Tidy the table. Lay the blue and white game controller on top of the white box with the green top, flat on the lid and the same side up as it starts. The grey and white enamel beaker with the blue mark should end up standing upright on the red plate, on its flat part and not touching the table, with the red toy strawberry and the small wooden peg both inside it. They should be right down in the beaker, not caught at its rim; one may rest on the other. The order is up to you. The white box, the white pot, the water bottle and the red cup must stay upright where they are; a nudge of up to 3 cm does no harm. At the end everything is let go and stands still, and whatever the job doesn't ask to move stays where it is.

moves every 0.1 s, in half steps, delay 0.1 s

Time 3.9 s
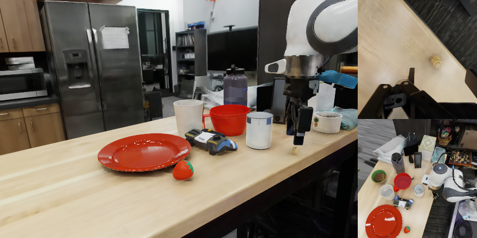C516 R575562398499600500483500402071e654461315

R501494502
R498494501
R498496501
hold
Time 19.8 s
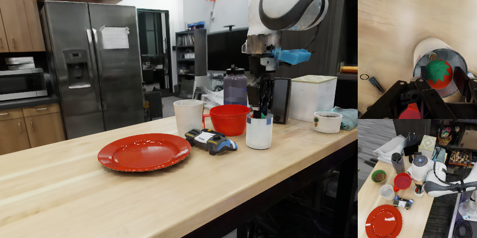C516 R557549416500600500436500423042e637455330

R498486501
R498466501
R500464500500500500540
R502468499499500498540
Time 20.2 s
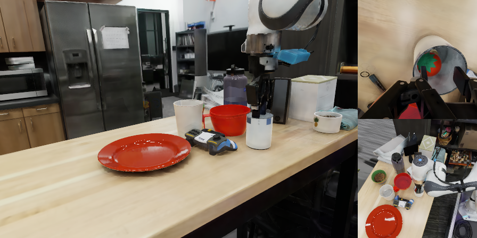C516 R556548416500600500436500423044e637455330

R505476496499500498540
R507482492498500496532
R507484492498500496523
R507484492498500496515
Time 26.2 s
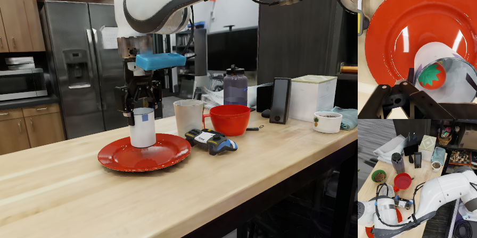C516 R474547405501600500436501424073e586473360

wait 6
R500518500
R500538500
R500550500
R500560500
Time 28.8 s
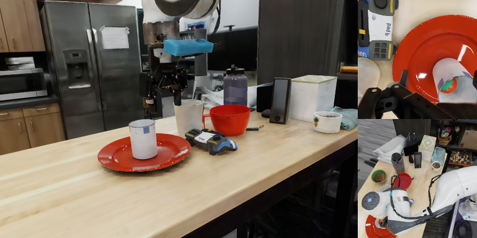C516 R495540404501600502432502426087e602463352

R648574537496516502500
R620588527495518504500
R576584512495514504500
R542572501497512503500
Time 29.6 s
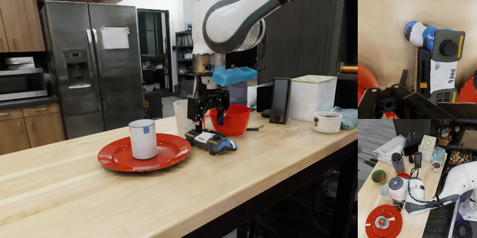C516 R521559413502600501424502435087e615458347

R493492494
R493492494
R496494495
R497496497
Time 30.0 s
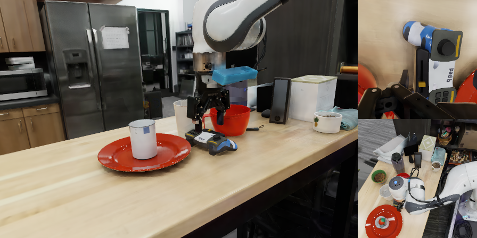C516 R521558413500600500423500436087e615458347

hold
hold
hold
hold
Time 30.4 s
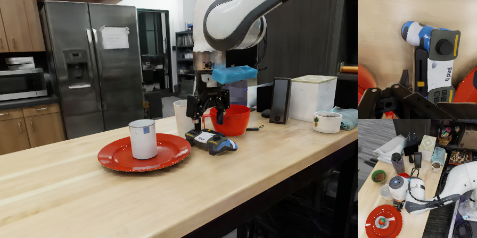C516 R520557412500600500423500436087e615457346

hold
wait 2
R503516501499500498490
R503532503499500498490
R503548503500500500493
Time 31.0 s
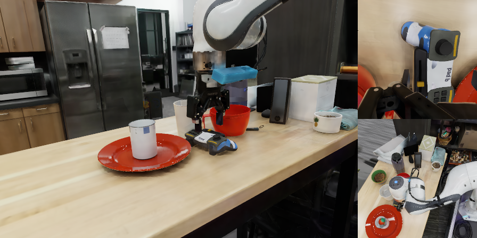C516 R521558412500600500423500436077e615458347

R498558505
R496558506
R494554507
R494538505500498500460
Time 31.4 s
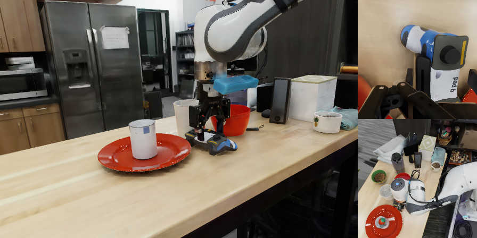C516 R521565412500600500423500436077e614458348

R494524505500498500460
R494512505500498500460
R494508505502498499460
R494508505502498499460
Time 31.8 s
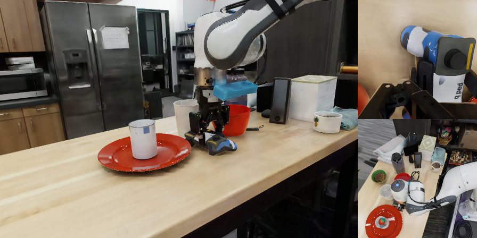C516 R521567412500600499423500437067e613458349

R494510505502498499460
R506496495
R518482486
R550468460502500499490
R582454434502502499490
R625440413502508499490
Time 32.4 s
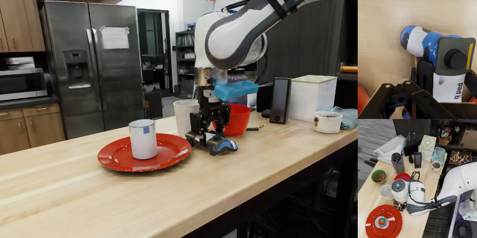C516 R523567411501600499423500436067e615458347

R659426400501512502490
R683414414501522502490
R695408432502528504490
R691398480502540504490
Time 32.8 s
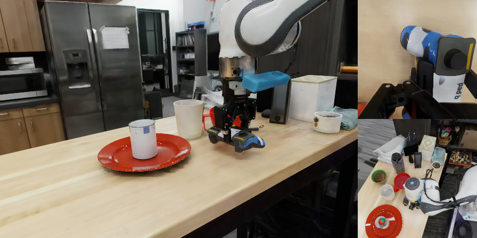C516 R541560401502600500419502441067e630456334

R678394516500546504490
R655392557500552504490
R637392585501554502490
R620396606500554500490
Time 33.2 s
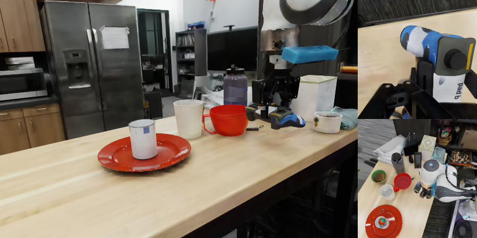C516 R565545405500600500408500461067e646458318

R608394618499556498490
R600394626497556497490
R597394632497558497490
R602398634494560496490
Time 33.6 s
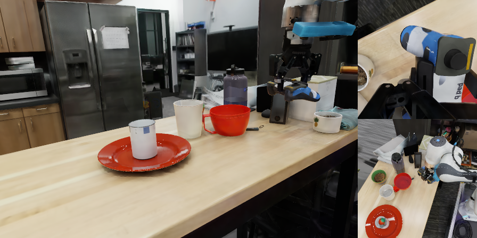C516 R583530424498600502400498492067e644458318

R607402632494562496490
R618414631493566494490
R625426632493568494490
R624448639493568494490
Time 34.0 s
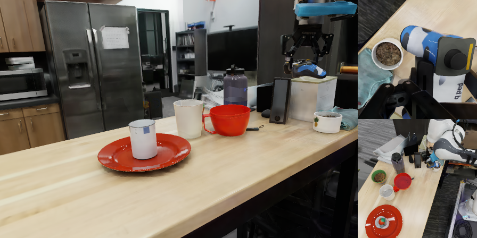C516 R600518443498600502403497525067e639456328

R620466646493568494490
R611486654493566494490
R601500661492564497490
R586512657492562497490
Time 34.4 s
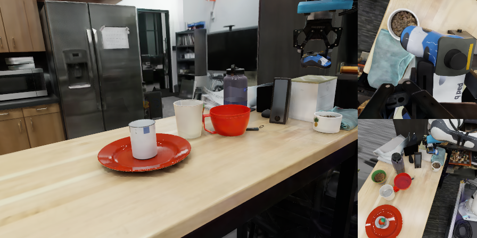C516 R616516461499600503415498552067e634456340

R574520651493558499490
R551524619493548499490
R533522588496538500490
R514508551496524500490
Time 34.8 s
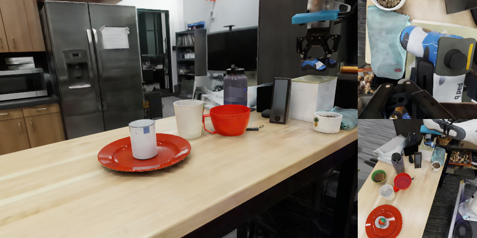C516 R628521481501600501432500574067e629459359

R504490524498514501490
R500478509499508503490
R500474500
R500476496
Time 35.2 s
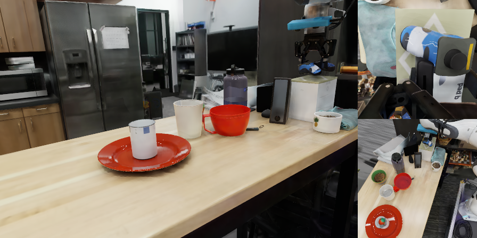C516 R629524487501600500438501578067e628461366

R501480493
R501484493
R498490496
R497496497
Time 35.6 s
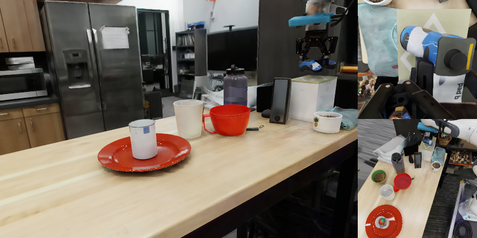C516 R629521486500600500439500579067e628461366

hold
R497504499
R498504501
hold
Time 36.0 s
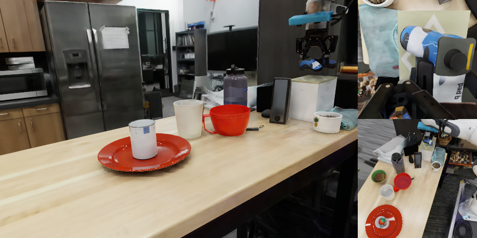C516 R629521486500600499439500579067e628461366

hold
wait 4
R490514493502498499490
R480530489502496499490
R482544488
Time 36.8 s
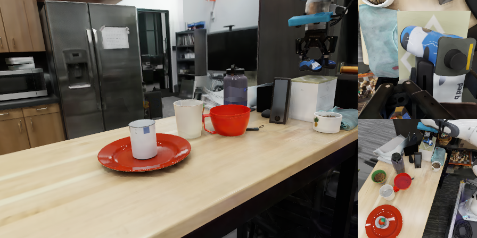C516 R628522486500600499439501579067e628461366

R487552491
R496540491
R500524491
R503510492504498498520
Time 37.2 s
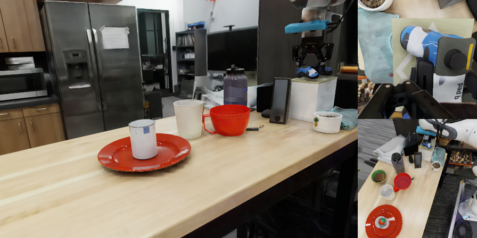C516 R626528486500600498438501578067e627461366

R503508492504498498520
R503508492504498498520
R502506490502498499513
R502474490502498499505
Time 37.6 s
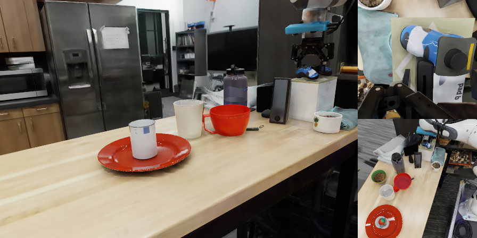C516 R626529485500600499438500578087e627461365

R501444493
R498406496
R498378496
R499386498
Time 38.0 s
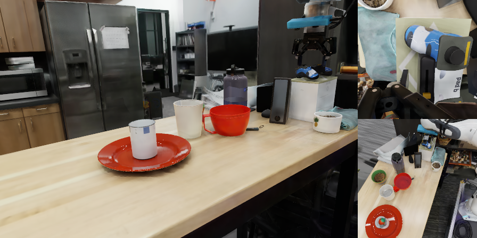C516 R626521485499600501438498578087e628460363

R501404502
R502444505494500496500
R504476509492502497500
R505496511492502497500
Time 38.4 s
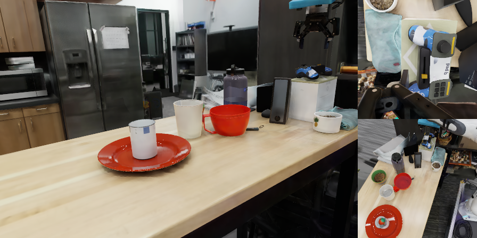C516 R626507483499600503437497578087e628460363

R506504513492502497500
R506504513492502497500
R507502510493502499500
R506498513
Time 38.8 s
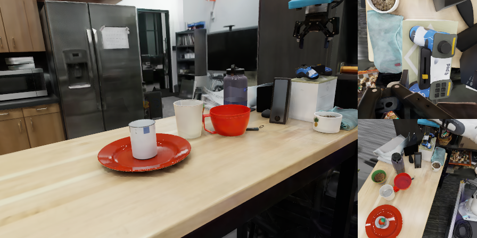C516 R626508483500600501437499578087e628460364

R504492514
R500488509
R495488504
R494490501
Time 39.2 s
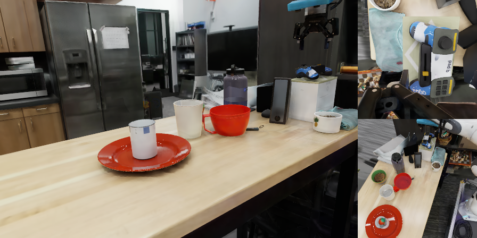C516 R627508485501600499438502579087e627462367

R495496498
R497500497
R498502496
R500504496
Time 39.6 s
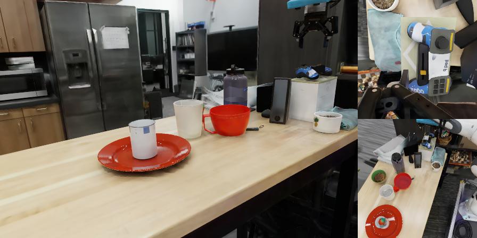C516 R626507485500600499438501579087e627462368

R500504496
R500504496
R500504496
R500502496
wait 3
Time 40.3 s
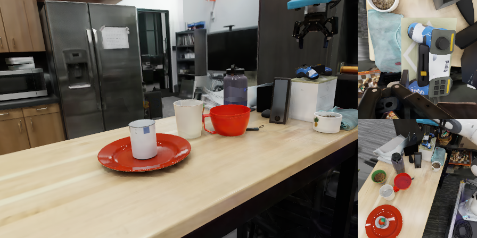C516 R626507485500600499438501579087e627462367

hold
hold
hold
hold
hold
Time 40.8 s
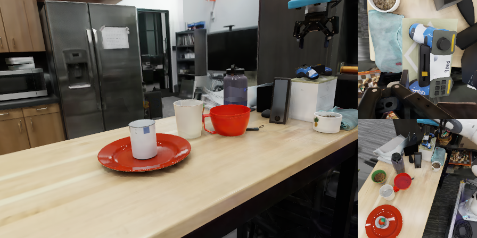C516 R626507484500600499438501578087e627462367

R499502503
R500502504
R500502504
R498500505
R500500504
hold
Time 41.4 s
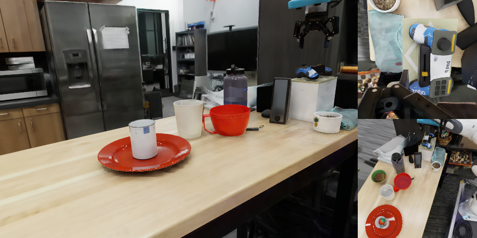C516 R626507484500600499438501578087e627462367

hold
hold
hold
hold
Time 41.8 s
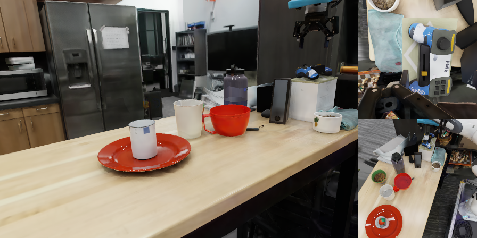C516 R626507485500600499438500578087e627462367

hold
hold
hold
hold
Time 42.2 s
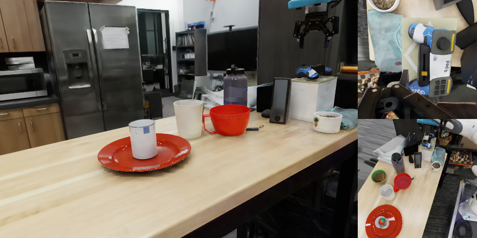C516 R626507485500600499438500578087e627462367

hold
hold
hold
hold
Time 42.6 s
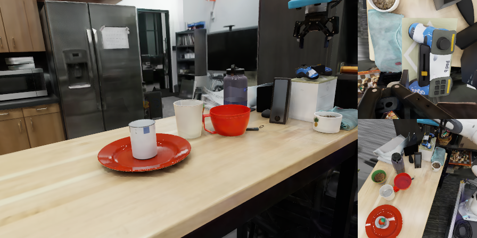C516 R626507485500600499438500578087e627462367

done
